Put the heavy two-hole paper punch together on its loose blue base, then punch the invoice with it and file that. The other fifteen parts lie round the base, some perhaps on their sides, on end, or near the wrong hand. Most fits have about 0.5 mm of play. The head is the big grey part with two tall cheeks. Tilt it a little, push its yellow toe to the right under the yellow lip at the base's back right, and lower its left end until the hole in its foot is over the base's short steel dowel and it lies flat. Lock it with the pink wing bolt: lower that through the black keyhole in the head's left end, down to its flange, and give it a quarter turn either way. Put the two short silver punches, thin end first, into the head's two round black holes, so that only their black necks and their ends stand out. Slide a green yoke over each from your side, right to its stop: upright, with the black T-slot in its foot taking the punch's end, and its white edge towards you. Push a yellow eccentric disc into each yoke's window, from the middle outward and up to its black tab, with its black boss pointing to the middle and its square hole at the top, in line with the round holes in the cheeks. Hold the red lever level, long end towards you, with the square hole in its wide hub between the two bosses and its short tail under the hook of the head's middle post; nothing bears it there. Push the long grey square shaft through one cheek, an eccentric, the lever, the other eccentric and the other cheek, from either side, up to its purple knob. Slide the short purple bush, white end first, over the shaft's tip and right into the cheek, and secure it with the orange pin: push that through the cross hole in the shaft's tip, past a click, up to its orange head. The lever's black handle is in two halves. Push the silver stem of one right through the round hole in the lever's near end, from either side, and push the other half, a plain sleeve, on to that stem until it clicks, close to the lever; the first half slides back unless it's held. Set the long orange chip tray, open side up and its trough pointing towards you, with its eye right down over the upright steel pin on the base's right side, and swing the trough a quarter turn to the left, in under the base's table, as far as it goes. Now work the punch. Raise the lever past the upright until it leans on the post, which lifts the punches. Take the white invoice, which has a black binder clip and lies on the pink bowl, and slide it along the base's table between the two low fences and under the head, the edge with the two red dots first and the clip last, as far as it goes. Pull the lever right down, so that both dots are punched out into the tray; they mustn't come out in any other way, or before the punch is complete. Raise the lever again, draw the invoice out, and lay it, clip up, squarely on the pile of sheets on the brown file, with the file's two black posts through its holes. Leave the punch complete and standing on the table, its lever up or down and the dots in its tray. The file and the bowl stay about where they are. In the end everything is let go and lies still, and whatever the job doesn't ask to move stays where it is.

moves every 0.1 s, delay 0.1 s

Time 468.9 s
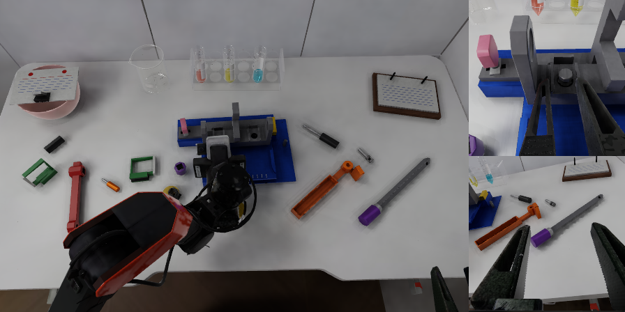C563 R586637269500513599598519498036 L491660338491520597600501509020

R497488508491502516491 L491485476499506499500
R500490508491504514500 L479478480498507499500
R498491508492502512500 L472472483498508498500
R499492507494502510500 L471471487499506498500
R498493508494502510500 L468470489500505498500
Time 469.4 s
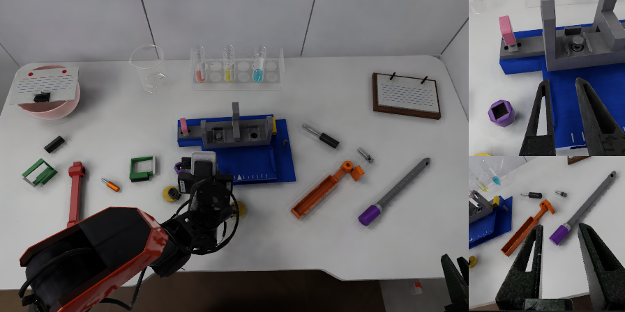C563 R585632272499526597591540490028 L483657328503528596600503496020

R497493509493502511500 L467471487499507498500
R500494509493504509500 L467473488499506498500
R499494509494503509500 L466471488499505498500
R499494510494504511500 L465471487499506498500
R499495510494504510500 L467471489500505498500
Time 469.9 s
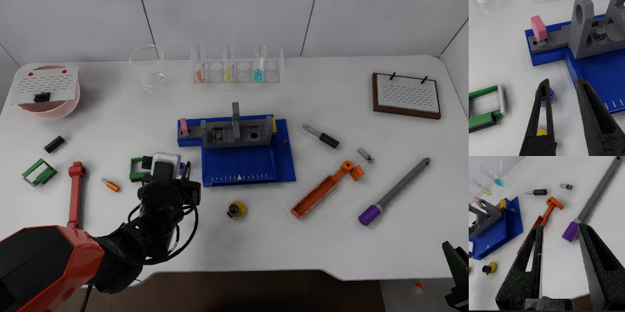C563 R584629276498536593582554481028 L471650320517536592598503481020

R499495512492505511500 L470472492501503498500
R498494514491505513500 L474476492501503498500
R496494517491505514500 L482482495
R500495518491508514500 L490486499503499498500
R498497519490507513500 L497491501
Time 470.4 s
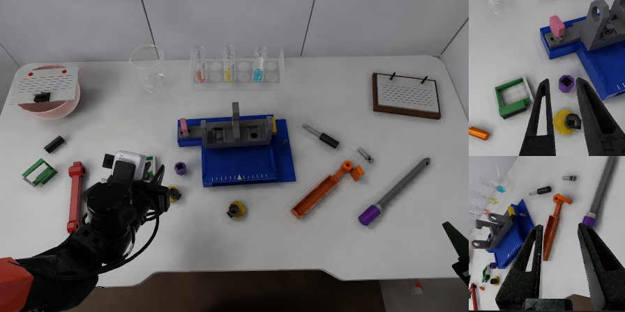C563 R583627283498549587565567464028 L462643317522536591597501476020

R499498519490507513500 L499496500
R499499520490507513500 L499497500
R500499520491509513500 L499497500
R500501521491510513500 L499497501
R499502521490509512500 L499497500
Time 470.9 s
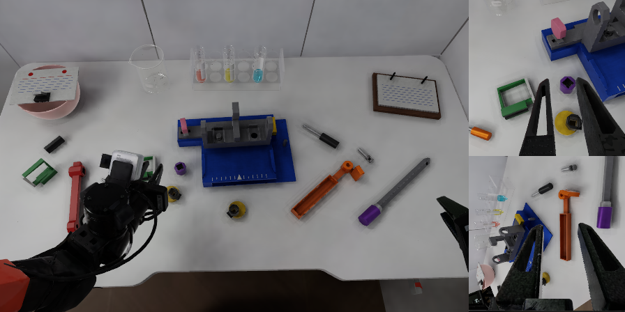C563 R582626292496562578541572445028 L462643317522536591597501476020

R499504521490509512500
R499505522490510512500
R499506522490510512500
R499507522490510511500
R500509522490511511500
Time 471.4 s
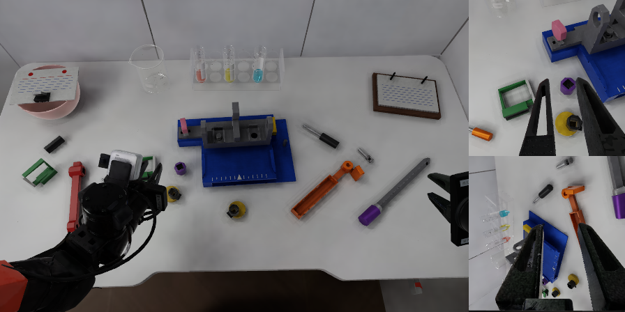C563 R581628302495574567515567427028 L462643317522535591597501476020

R500510522490511511500
R500511522490512510500
R501512522490512509500
R500514521491512509500
R500515521491512509500
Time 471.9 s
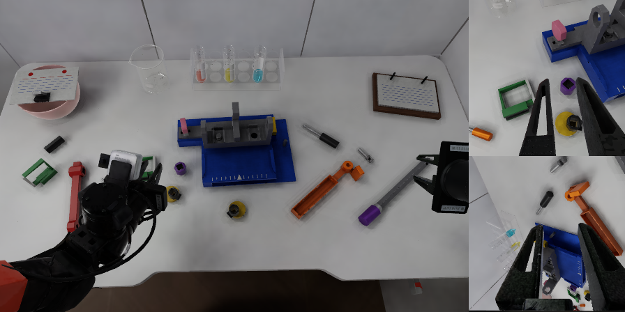C563 R581634312494583555487554417028 L462643317522535591597501476020

R500516520490512509500
R500517521490513509500
R501519520490513508500
R501520519490513508500
R501521518489514507500
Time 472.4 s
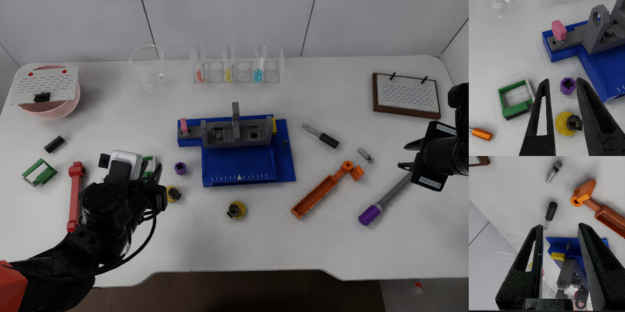C563 R581642321492590542461536415028 L462643317522535591597501476020

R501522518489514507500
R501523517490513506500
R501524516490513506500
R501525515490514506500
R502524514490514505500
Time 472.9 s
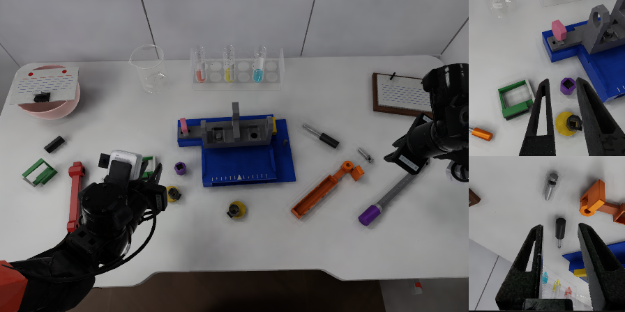C563 R581652329490596528438516423028 L462643317522535591597501476020

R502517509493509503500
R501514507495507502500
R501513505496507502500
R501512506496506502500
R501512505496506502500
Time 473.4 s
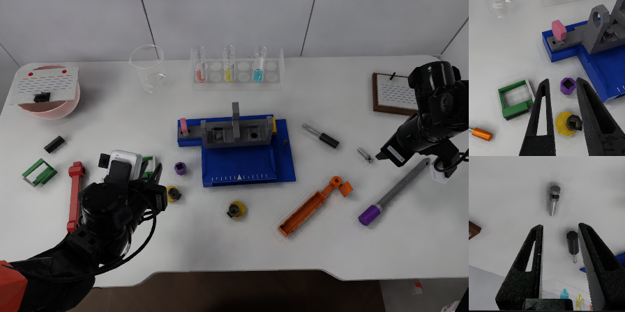C563 R581660332490598520428506431028 L462643317522535591597501476020

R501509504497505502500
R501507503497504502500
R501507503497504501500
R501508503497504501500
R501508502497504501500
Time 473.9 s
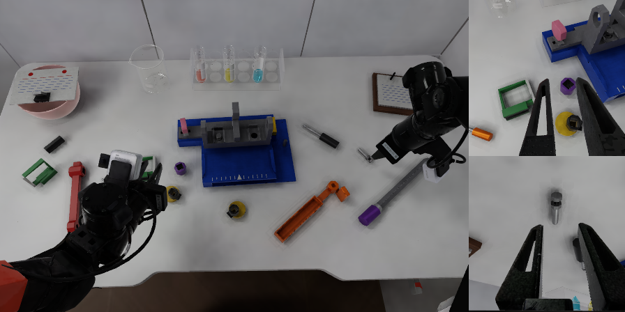C563 R581663334489598516423501436028 L462643317522535591597501476020

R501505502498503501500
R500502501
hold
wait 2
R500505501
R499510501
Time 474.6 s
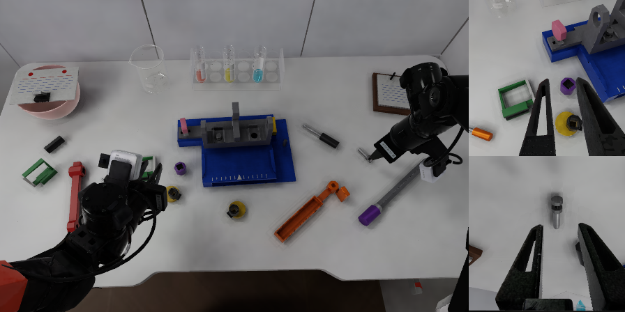C563 R581665334488598515421500438028 L462643317522535591597501476020

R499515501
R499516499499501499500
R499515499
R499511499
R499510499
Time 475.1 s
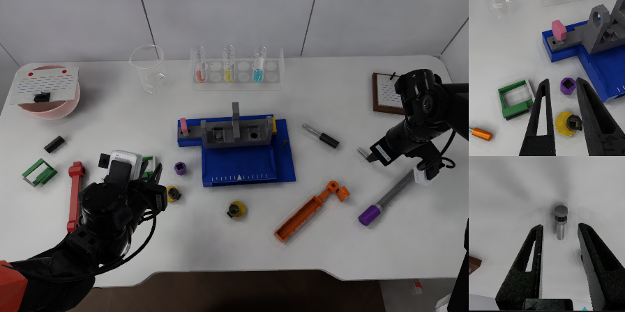C563 R581670335489598515420500439028 L462643317522535591597501476020

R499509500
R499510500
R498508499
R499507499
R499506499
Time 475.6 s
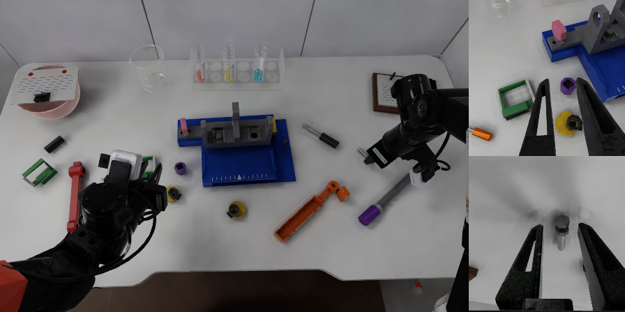C563 R581673335489598515420500439028 L462643317522535591597501476020

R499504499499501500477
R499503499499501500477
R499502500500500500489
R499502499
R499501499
